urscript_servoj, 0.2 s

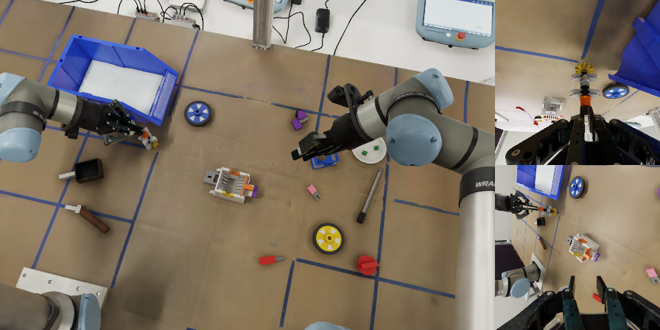R joints 79 -73 88 -78 -57 -45, 535 -193 250, -28 61 -74, 31 -67 -67, 38. L joints -67 -104 -117 -59 46 -76, 551 259 140, 16 -69 -71, 97 22 0, 9. Camera 256 -122 972, 30 7 -95, 22 -98 0
servoj([1.3738, -1.2735, 1.5325, -1.3564, -0.9933, -0.7796]) # right
rq_move(145) # right
servoj([-1.1766, -1.8089, -2.0404, -1.0265, 0.8104, -1.3298]) # left
rq_move(230) # left

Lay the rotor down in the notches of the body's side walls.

rq_move(144) # right
servoj([-1.1753, -1.7724, -2.0154, -1.0858, 0.8103, -1.3292]) # left
rq_move(255) # left
